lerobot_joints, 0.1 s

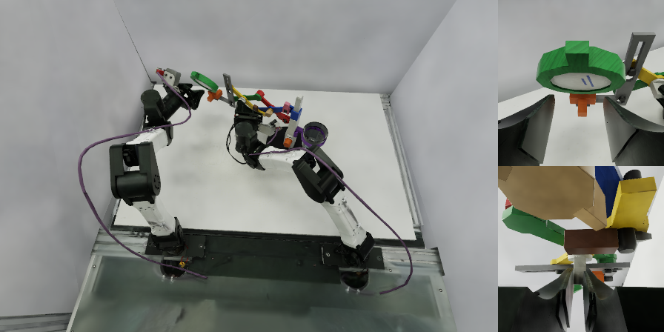R joints 51 137 94 43 54 90, 495 109 186, 100 -7 1, 1 1 -100, 12. L joints 8 101 59 47 39 -7, 511 278 246, 87 -49 7, -49 -87 7, 54. Camera -159 42 930, 47 3 -88, 6 -100 0
{"right_j1.pos": 51.0, "right_j2.pos": 136.6, "right_j3.pos": 94.2, "right_j4.pos": 43.0, "right_j5.pos": 54.3, "right_j6.pos": 89.9, "right_grip.pos": 12, "left_j1.pos": 8.3, "left_j2.pos": 101.3, "left_j3.pos": 59.3, "left_j4.pos": 46.5, "left_j5.pos": 38.5, "left_j6.pos": -6.9, "left_grip.pos": 57}

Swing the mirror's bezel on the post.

{"right_j1.pos": 51.0, "right_j2.pos": 136.6, "right_j3.pos": 94.2, "right_j4.pos": 43.0, "right_j5.pos": 54.3, "right_j6.pos": 89.9, "right_grip.pos": 0, "left_j1.pos": 8.2, "left_j2.pos": 101.4, "left_j3.pos": 59.7, "left_j4.pos": 46.4, "left_j5.pos": 38.6, "left_j6.pos": -6.9, "left_grip.pos": 57}
